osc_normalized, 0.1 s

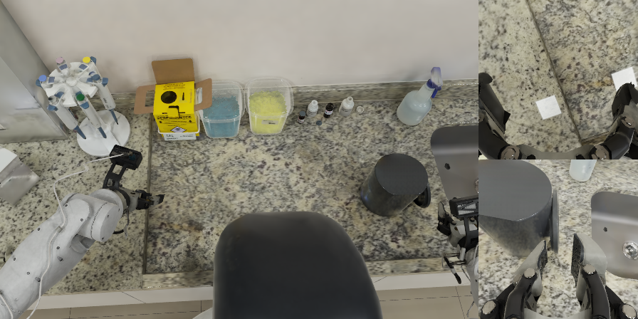R 350 -497 172, 92 3 -40, 9 -99 15, 27. L 435 276 150, 54 -19 -82, -34 -94 -1, 120. Camera 57 39 1093, 43 -3 -90, -5 -100 0

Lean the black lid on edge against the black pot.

done
